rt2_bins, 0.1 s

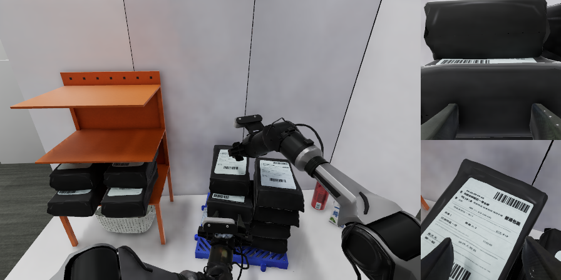R 506 -138 338, 75 23 -62, 32 -95 2, 55. L 375 -81 191, 97 -23 -4, -23 -97 -2, 58. Camera -90 -22 683, 89 -2 -45, -3 -100 -1

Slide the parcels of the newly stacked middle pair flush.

0 130 130 126 129 128 129 115 129 128 128 128 128 128 107
